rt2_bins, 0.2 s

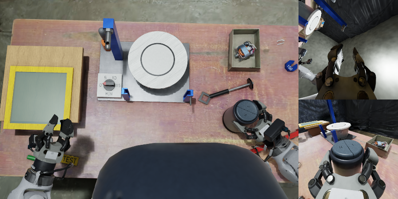R 323 -293 121, 71 70 0, 70 -71 -4, 98. L 259 270 286, 94 -32 10, 16 69 70, 27. Camera 188 23 1067, 17 0 -98, 3 -100 0

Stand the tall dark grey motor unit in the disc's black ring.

0 129 129 131 128 127 128 134 128 128 128 128 128 128 195
